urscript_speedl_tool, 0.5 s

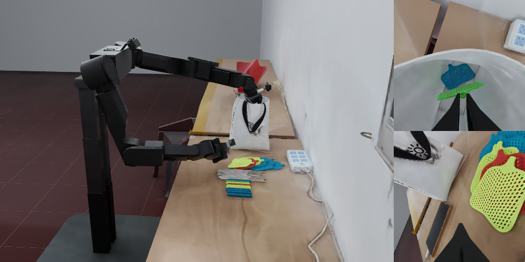R 134 744 1758, 54 38 75, 30 75 -59, 0. L 318 614 2011, 38 92 8, 20 1 -98, 8. Camera 821, 0 34 94, 100 0 0

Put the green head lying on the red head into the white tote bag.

speedl(in_tool([0.000, 0.000, 0.000, 0.00, 0.00, 0.00]), a=5) # right
rq_move(255) # right
speedl(in_tool([-0.010, 0.001, 0.023, 0.00, -0.01, 0.00]), a=5) # left
rq_move(242) # left
